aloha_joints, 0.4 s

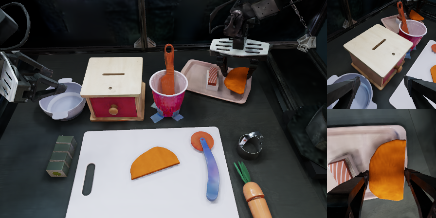R joints -44 4 35 -13 57 80, 228 -281 51, 8 -21 -98, -42 -90 16, 56. L joints -9 -34 60 68 39 -96, 88 183 177, 49 -66 -57, -78 -62 6, 63. Camera -315 -37 537, 65 -3 -76, -4 -100 0
[-0.151, -0.601, 1.054, 1.186, 0.680, -1.672, 1.00, -0.767, 0.073, 0.610, -0.235, 0.990, 1.397, 0.88]

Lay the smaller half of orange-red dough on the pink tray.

[-0.151, -0.601, 1.054, 1.186, 0.680, -1.672, 1.00, -0.770, 0.099, 0.618, -0.243, 0.953, 1.407, 0.77]
